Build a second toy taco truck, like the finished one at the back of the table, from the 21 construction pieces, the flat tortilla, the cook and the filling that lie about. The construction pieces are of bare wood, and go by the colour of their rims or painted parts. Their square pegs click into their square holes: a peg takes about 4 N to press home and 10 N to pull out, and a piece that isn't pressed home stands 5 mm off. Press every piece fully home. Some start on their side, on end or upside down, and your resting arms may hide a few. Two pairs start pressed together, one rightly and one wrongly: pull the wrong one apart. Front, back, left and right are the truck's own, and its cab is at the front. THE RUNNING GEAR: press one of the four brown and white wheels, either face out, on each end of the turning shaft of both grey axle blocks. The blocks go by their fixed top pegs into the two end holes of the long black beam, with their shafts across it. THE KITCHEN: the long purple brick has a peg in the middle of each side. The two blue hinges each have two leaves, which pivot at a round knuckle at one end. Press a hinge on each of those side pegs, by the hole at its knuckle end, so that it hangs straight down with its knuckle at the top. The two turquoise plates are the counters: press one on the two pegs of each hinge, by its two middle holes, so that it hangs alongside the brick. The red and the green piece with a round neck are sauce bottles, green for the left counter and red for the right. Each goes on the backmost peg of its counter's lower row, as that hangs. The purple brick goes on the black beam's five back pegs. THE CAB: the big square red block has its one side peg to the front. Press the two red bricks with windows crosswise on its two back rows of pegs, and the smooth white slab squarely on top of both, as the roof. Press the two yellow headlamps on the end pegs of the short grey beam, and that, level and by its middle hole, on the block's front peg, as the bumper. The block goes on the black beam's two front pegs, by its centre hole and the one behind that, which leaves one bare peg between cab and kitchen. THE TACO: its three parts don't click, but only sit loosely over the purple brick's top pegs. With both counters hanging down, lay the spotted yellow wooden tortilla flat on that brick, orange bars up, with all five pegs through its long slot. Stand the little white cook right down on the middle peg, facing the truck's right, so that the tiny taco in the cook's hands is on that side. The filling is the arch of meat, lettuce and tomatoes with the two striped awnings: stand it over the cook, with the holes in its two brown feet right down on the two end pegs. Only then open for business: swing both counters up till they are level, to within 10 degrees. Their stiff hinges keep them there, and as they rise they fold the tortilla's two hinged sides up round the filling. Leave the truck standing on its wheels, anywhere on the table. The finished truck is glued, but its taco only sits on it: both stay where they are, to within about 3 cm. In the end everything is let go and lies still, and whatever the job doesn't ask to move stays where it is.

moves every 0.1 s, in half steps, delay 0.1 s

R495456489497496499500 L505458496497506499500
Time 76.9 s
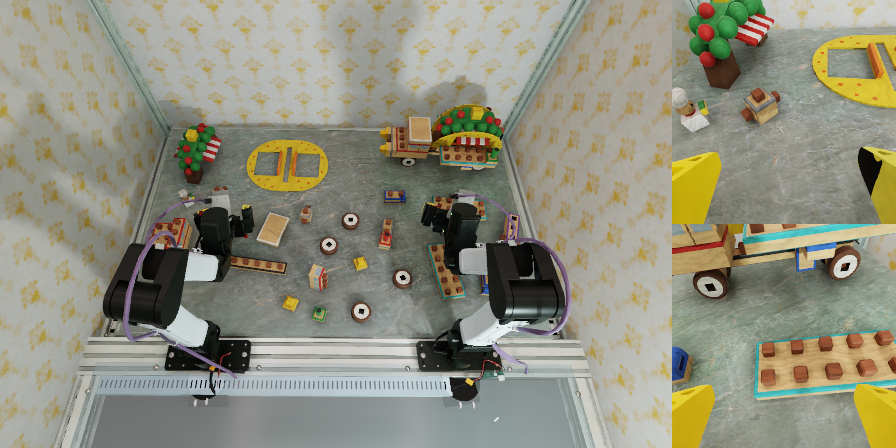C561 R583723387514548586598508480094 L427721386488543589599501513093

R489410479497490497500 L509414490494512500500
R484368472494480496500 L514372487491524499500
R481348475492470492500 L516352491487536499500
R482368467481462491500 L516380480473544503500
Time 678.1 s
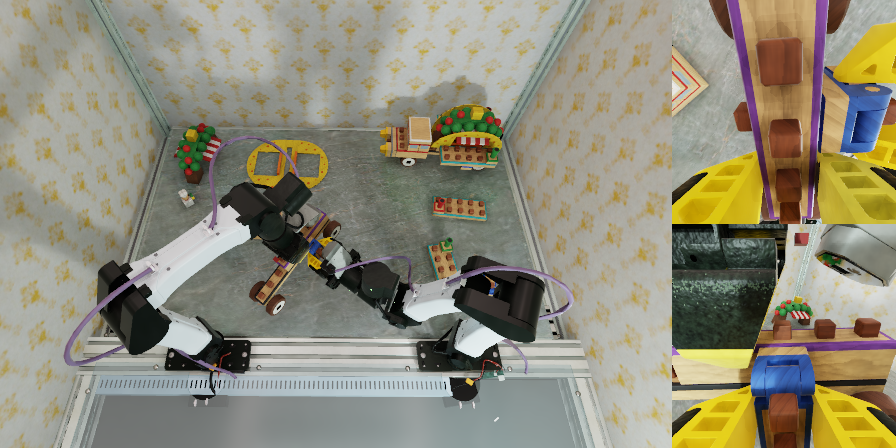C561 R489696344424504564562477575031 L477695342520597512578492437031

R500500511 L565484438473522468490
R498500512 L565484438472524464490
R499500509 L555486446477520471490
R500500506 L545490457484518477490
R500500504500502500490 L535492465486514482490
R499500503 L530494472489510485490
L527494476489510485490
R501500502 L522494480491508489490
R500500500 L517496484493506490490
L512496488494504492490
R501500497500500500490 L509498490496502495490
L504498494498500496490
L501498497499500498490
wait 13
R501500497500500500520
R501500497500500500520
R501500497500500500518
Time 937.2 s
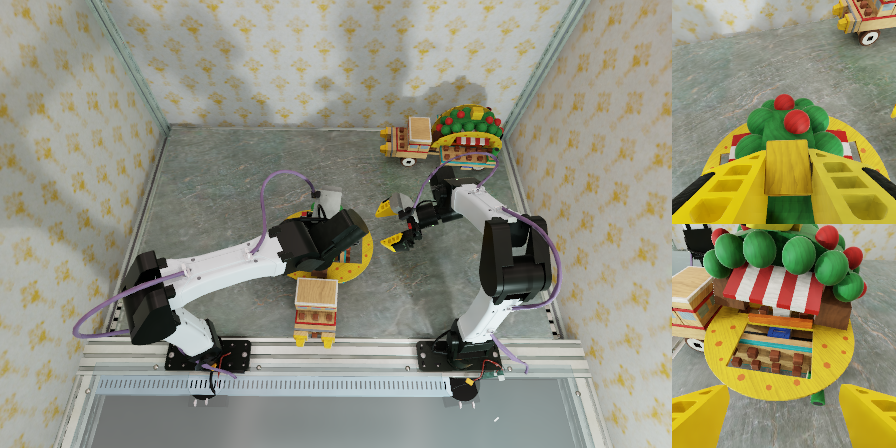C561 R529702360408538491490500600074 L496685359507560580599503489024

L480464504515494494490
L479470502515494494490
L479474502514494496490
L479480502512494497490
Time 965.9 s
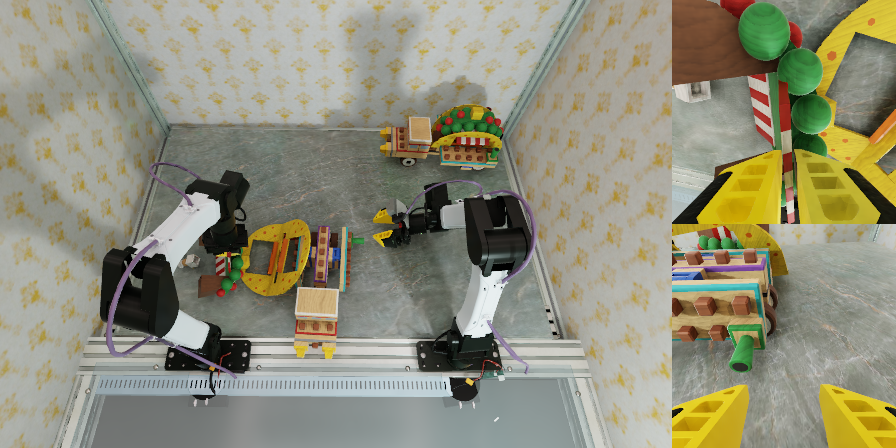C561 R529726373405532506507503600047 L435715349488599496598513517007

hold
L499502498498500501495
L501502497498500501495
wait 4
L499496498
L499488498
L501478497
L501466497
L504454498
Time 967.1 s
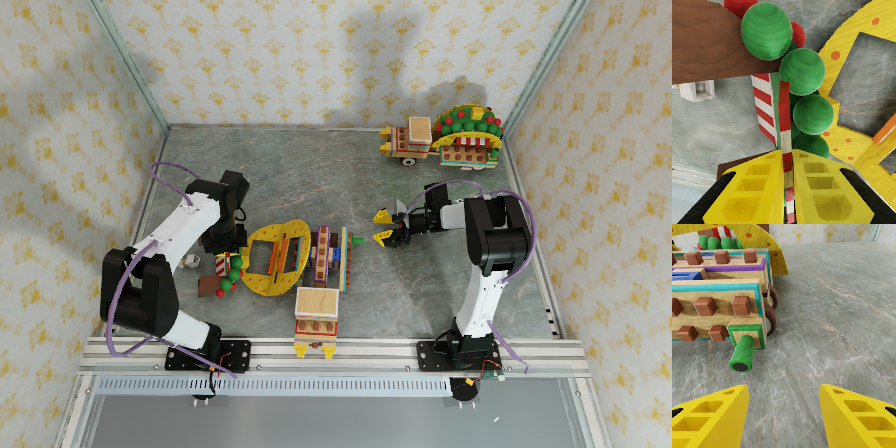C561 R529726373405532506507503600047 L434714349487599496598514517005

L502444499
L495432504
L487424505
R504494498 L482430519496502502496
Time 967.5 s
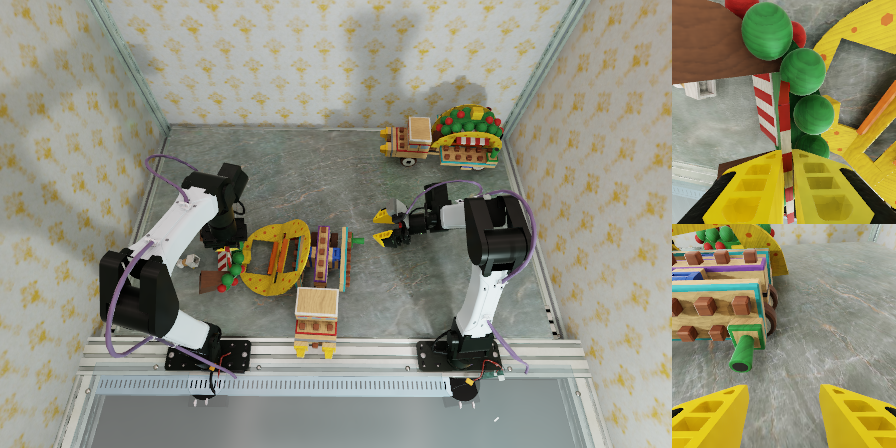C561 R529726373405532506507503600047 L436708350490599497598511517005

R508488499 L480444530
R513484499 L482460540495504498496
R517478499 L486468549496506495496
R520474500 L490470554499506492496
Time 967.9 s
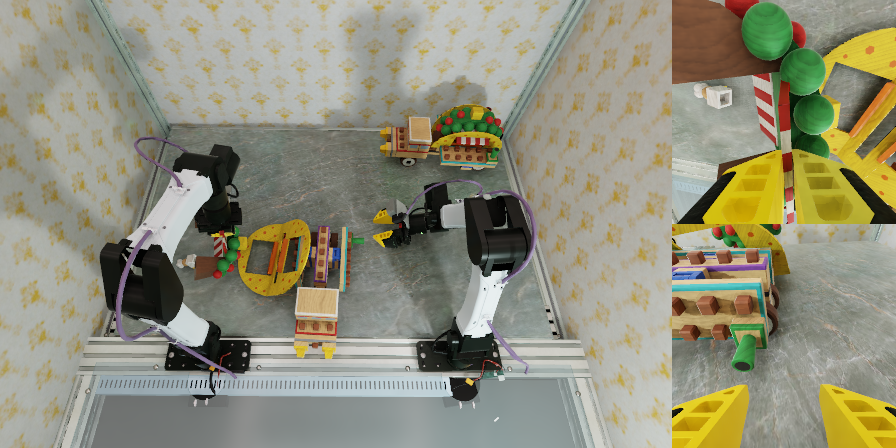C561 R529725372406532505506503600047 L433702358491600497598509518005

R521470498 L494470557501506491496
R520466496 L496472556502506488496
R520462496 L497472555503508486496
R512452503497506503500 L500474556502508484496
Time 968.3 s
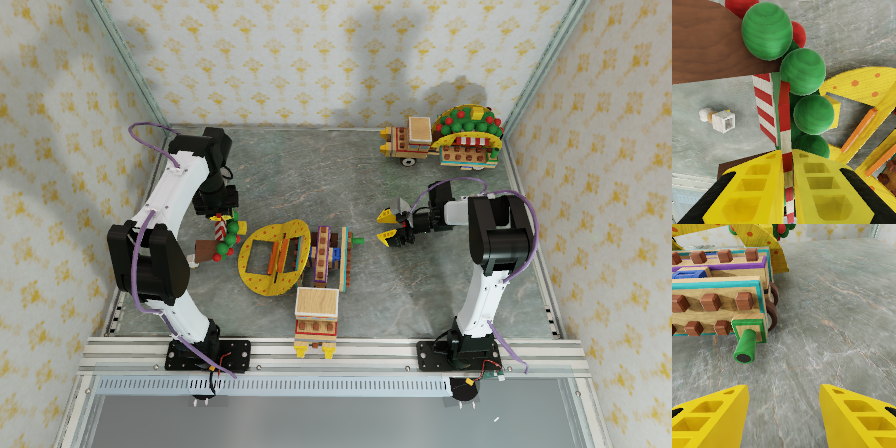C561 R532725373406533505507504600047 L432700368496600498599504517005

R504444509493510503500 L503474558504508483496
R497440514486514504507 L510476559505508481496
R496442517484516503507 L512478560505508476496
R481442527475522502505 L519478561507510471496
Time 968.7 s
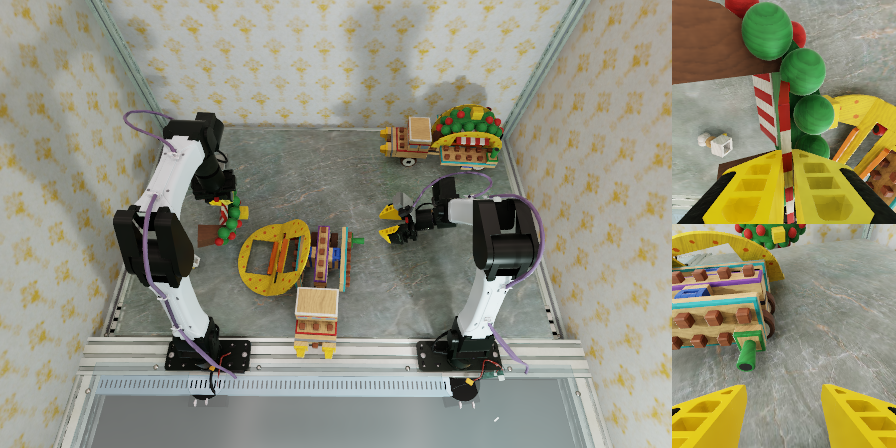C561 R533720374406533507511509599051 L431700379504600500599496515005

R467440540470528502500 L522478562508510468496
R450438547466532501500 L528476562509510466496
R444438552464536502500 L534474560510510463496
R444440558463540500500 L538474553510510461496
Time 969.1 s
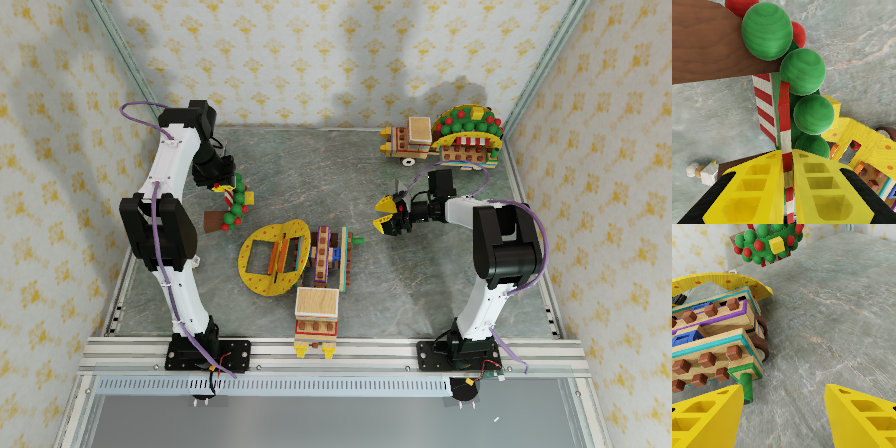C561 R528714378407534511521526594054 L433700390518598503598482512005

R447438564465542500500 L540474548511510460496
R455438563474538500500 L542472543511510460496
R463438557482534503500 L543472540511510460496
R471444549486530504500 L548468541513510458496
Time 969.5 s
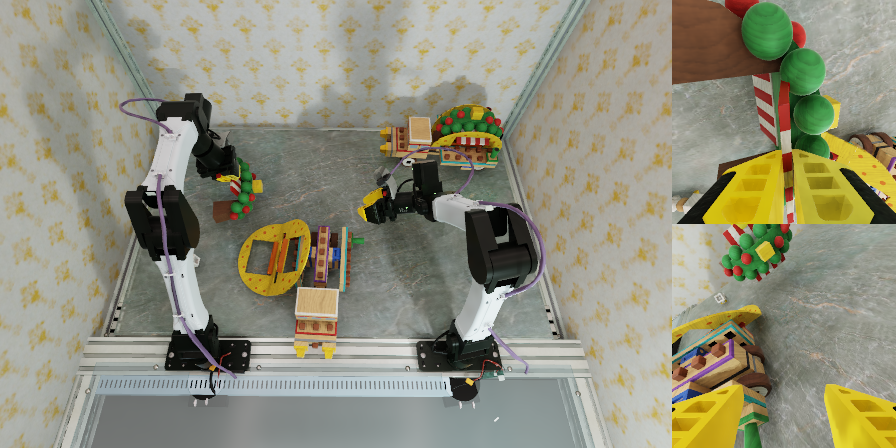C561 R519710383409539517535545582054 L436700398532594506594467508005

R472448547488528503500 L549468540513510458496
R469446546492526501500 L554466536514510457496
R469448544492524501500 L555466533514510457496
R470454541492524501500 L559464532515510454496
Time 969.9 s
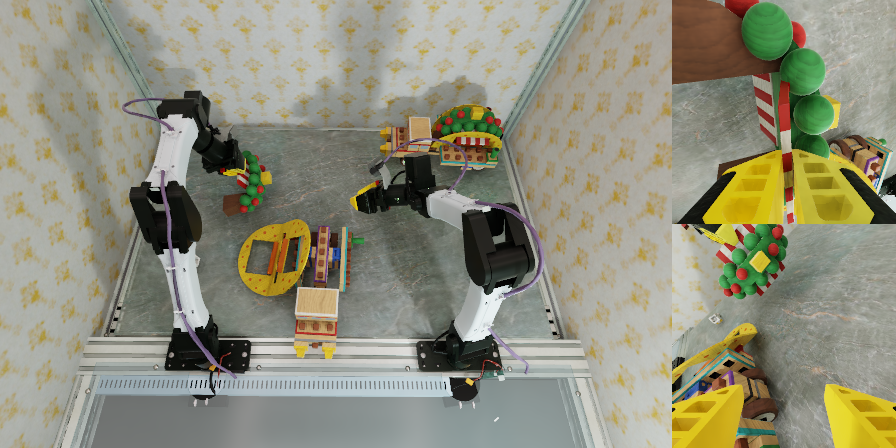C561 R515707388411541522543554573054 L440700403546588507588453504005

R471460540487524501500 L561462537520510455496
R471468538485524500500 L562460534522510454496
R470474537482524499500 L564460534524510453496
R471482534480524498500 L569464529523510451496
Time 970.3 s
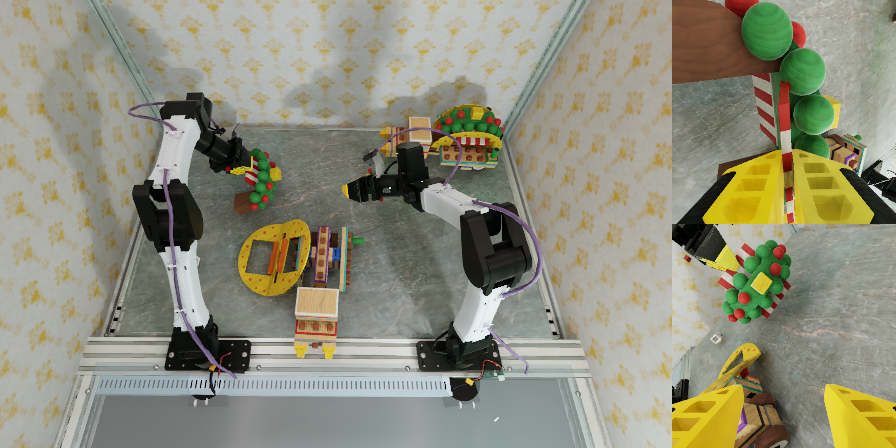C561 R510700392413541527548558566054 L446700405559580508581441501005

R473490533478524499500 L573470523520510450496
R473490533478526499500 L578466521523512451496
R471488534478526499500 L582456520525510450496
R471486534478524499500 L590448518526510450496
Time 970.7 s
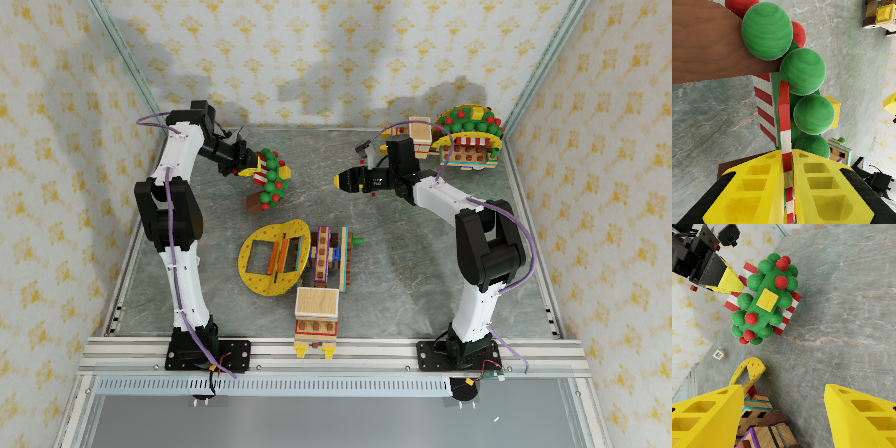C561 R505698396415544529553564555054 L451704407570571508571430499005

R471484534478524499500 L597438513528510447496
R466484538475528498500 L580422514529510455496
R464484537473530498500 L558404514530508463496
R463486535473528498500 L540394518529506470496
